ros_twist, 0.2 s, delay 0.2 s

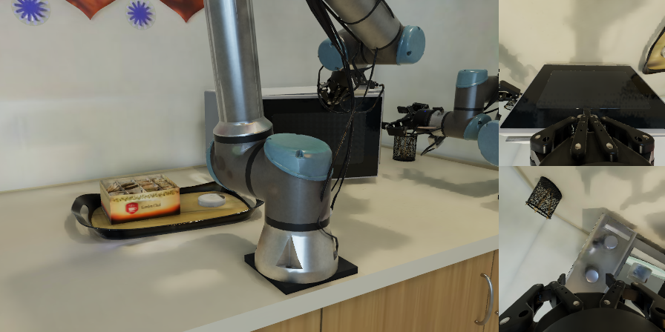R 429 -270 195, 100 7 -1, -6 87 -50, 87. L 388 17 250, 68 -16 -71, 23 97 1, 0. Camera -603 833 372, 85 -47 -23, -49 -87 0

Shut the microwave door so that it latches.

right_twist: {linear: {x: 0.000, y: 0.000, z: 0.000}, angular: {x: 0.00, y: 0.00, z: 0.00}}
right_gripper: {position: 0.088}
left_twist: {linear: {x: 0.027, y: -0.045, z: 0.000}, angular: {x: 0.00, y: -0.02, z: 0.01}}
left_gripper: {position: 0.000}
